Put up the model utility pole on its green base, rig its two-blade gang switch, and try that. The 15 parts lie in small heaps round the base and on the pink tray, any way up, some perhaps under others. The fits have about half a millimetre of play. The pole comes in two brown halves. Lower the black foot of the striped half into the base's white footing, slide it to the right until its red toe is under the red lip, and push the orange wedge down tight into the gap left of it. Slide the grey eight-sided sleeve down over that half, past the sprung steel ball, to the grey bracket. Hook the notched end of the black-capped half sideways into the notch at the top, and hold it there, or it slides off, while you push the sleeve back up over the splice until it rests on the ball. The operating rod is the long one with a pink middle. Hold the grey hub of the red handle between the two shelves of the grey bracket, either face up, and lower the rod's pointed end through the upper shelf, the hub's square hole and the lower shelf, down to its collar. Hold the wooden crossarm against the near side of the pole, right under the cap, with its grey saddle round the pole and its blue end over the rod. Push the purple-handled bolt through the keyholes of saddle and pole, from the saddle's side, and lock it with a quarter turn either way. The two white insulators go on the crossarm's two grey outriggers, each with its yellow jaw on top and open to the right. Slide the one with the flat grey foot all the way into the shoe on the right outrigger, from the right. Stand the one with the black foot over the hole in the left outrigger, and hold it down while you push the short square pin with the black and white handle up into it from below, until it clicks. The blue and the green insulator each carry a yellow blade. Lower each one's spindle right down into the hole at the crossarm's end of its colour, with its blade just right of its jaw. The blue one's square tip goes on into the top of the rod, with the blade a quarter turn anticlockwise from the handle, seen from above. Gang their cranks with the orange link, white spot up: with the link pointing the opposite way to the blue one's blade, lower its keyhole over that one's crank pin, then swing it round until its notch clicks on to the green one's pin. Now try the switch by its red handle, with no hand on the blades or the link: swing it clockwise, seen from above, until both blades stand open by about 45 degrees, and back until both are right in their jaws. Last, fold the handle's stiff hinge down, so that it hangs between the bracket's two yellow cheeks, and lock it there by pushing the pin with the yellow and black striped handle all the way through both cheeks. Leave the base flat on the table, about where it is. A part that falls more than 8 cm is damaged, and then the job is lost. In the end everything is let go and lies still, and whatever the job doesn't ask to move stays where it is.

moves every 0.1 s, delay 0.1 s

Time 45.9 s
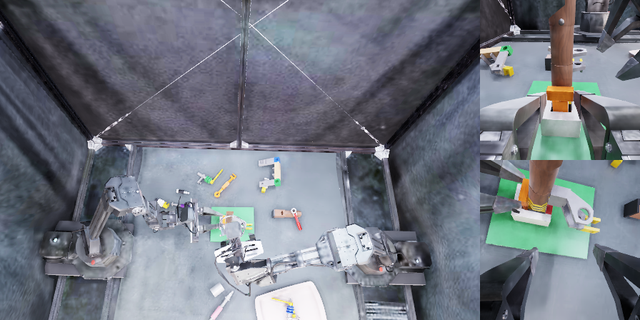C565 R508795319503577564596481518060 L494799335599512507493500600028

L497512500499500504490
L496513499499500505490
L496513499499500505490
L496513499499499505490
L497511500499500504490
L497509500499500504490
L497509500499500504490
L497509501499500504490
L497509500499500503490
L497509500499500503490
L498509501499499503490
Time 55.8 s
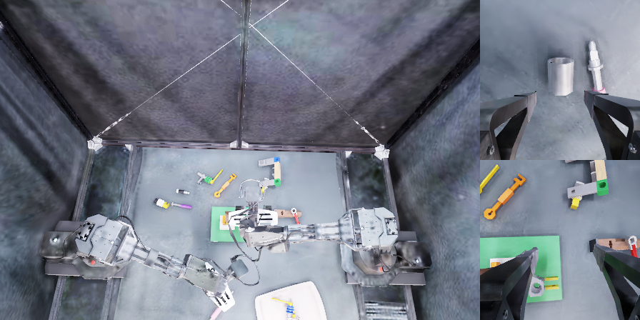C565 R521780341509577563599490498060 L486804275499600500440499580051

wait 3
L500508500
L499517499
L499521499
L496523500
L495521501
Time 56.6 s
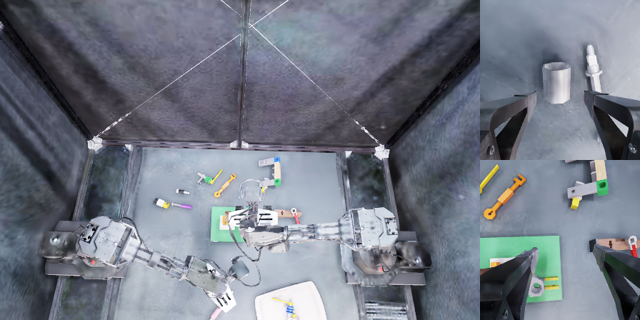C565 R521780341509577563599490498060 L487809274501600500440500580051

L495520501
L496513501
L495508501
L495504501
L495503501
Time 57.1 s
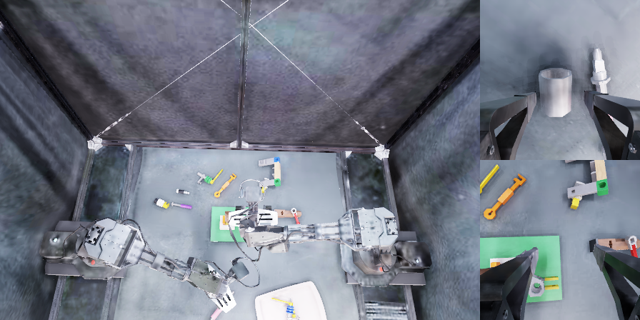C565 R521780341509577563599490498060 L487813274501600500440500580051

L495503501
L495503501
L496503501
L498502501
hold
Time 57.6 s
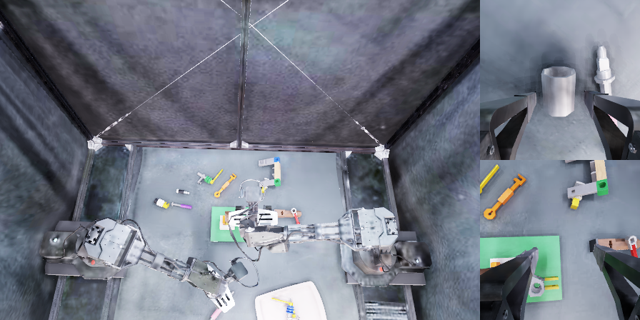C565 R521780341509577563599490498060 L486814275500600500440499580051

hold
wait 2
L499500500500499501460
L500500500500499500460
L500500500500500500463
L500499500500500500471
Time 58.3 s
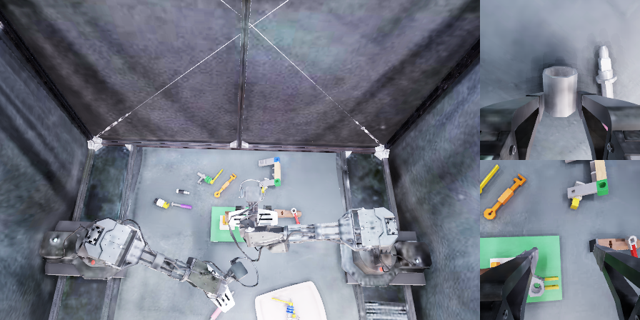C565 R521780341509577563599490498060 L486814275499600501439499579030

L500499500500500500471
L500499500500500500471
L500490500
L501480500
L502470500
L506463498
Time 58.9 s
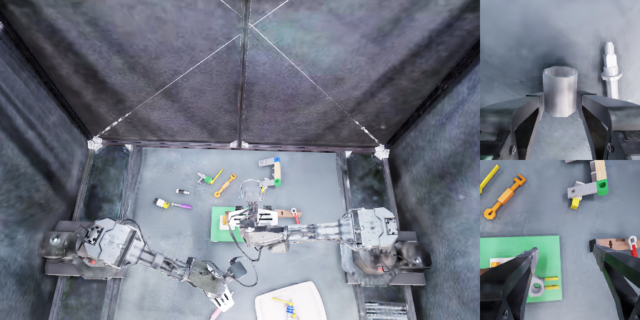C565 R521780341509577563599490498060 L484812275496600502439497579030

L507470498499500497490
L507481498499500497490
L507488498499500497490
L507489498499500496490
L506490498499500497490
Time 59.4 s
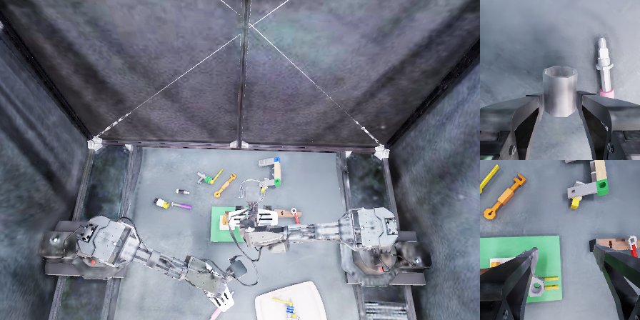C565 R521780341509577563599490498060 L484807275496600502439496579030

L506490498499500497490
L505492499
L504495499
L502498500
L501499500
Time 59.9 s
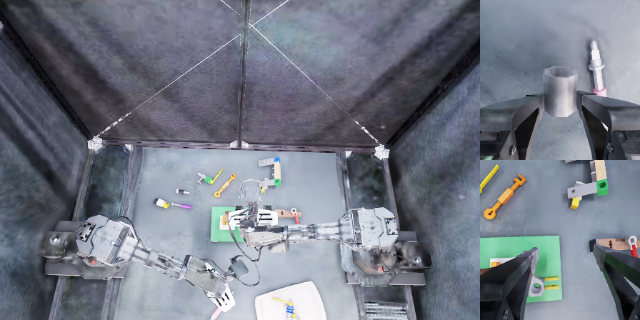C565 R521780341509577563599490498060 L486805275499600501439499579030

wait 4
R501488500500500503500 L496498506496494503490
R500475499500500507500 L491496512492488506490
R503460500500500511500 L485486522485478509490
R504452500500500513500 L479480529480470511490
R506459500500500512500 L478471528475466511490
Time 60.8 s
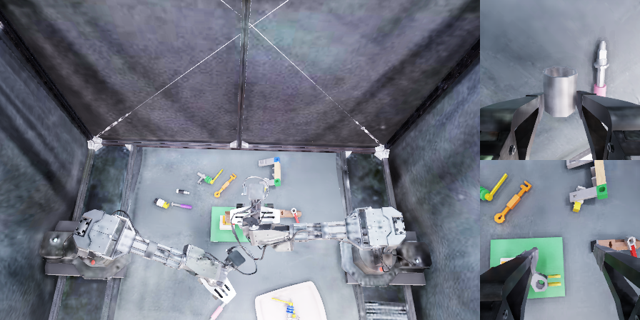C565 R521768341500578563600501499060 L482798280493598480420506559030

R506468500500500509500 L479468523472465511490
R505482500500501505500 L486465518470465510490
R504491500 L491463516468466509490
R503496500 L500461517466467507490
R502497500 L507459518465468505490
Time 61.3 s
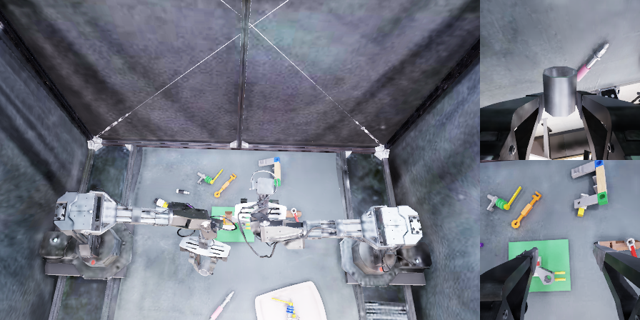C565 R521763341496578563600506498060 L479781287503581441402512513030

R502497500 L516459524464468502490
R502497500 L522458530463469500490
R502498500 L528461542462470497490
R501499500 L532464552461470495490
R501500500 L531476562463472492490
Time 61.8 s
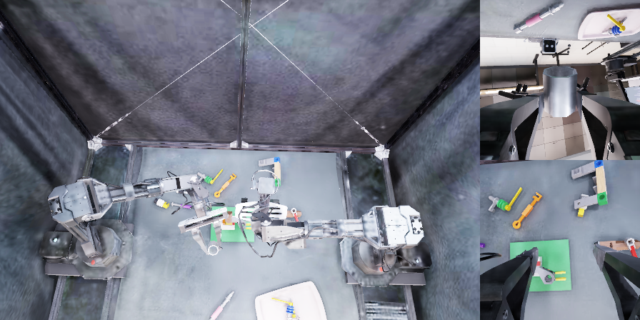C565 R522762341496578563600507498060 L490761302539541417408509461030

L529484568466474491490
L521496564472477491490
L515503559478480491490
L509512540485486494490
L504519523490492497490
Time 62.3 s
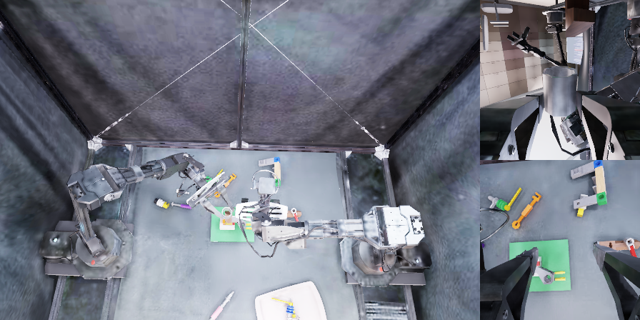C565 R522762341496578563600507498060 L499757327567505426426502433030

L501517509493496499490
L500512504495498501490
L499509502496498501490
L499508502496498501490
L499508502496499501490
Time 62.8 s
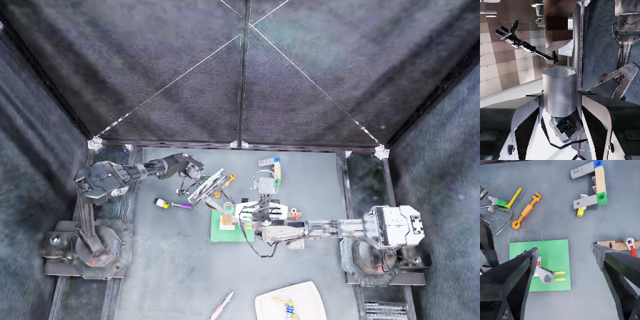C565 R522762341496578563600507498060 L500759329569502428428502431030

L499507502496499501490
L499506502497499501490
L499503502
L500502501
hold
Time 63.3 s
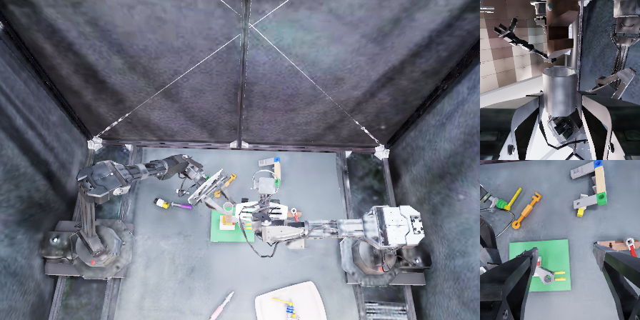C565 R522762341496578563600507498060 L499761329570500428428499430030

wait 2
R489494495496498503500
R479487490493497506500
R462475483488493511500
R451467479485491514500
R447481470480487511500
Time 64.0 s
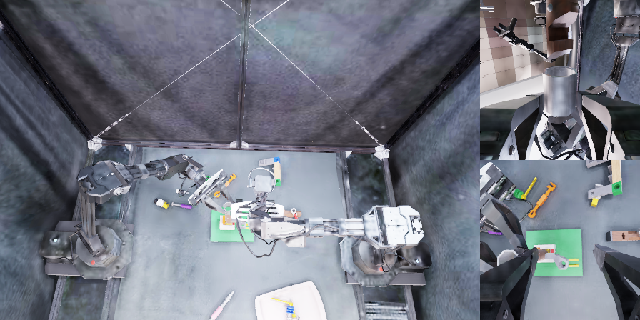C565 R512754336483583552598518503060 L499761329570500428428499430030

R447496462476483507500
R463519464478484501500
R478533470482487496500
R487532478487491495500
R490525483490493496500
